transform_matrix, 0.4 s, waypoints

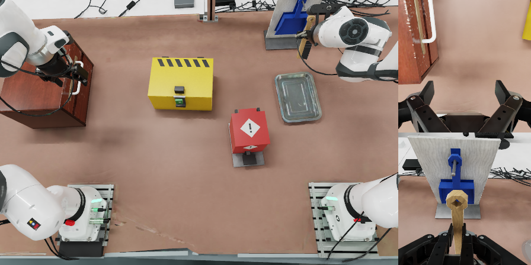R 654 -409 217, 65 -2 -76, -2 -100 1, 18. L 404 483 303, 0 0 -100, -1 -100 0, 88. Camera -39 5 1038, 32 4 -95, -1 -100 -5
right matrix: 0.762 -0.018 0.648 0.654 -0.005 -1.000 -0.022 -0.409 0.648 0.013 -0.762 0.217; gripper: 0.018
left matrix: 1.000 -0.008 0.003 0.404 -0.008 -1.000 -0.003 0.483 0.003 0.003 -1.000 0.303; gripper: 0.088

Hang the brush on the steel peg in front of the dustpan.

right matrix: 0.742 0.000 0.670 0.682 0.001 -1.000 0.000 -0.398 0.670 0.001 -0.742 0.210; gripper: 0.000
